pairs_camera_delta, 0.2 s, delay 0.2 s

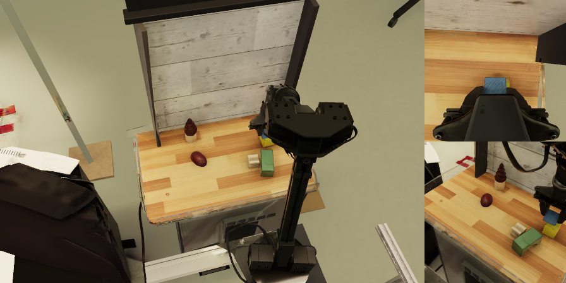R 132 -31 851, -4 40 91, 96 -23 14, 28. Camera 744, 0 -56 -83

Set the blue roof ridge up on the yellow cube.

position x=+7 y=+6 z=+9 rotation rx=-0.5 ry=+0.1 rz=+0.3 grip=-11
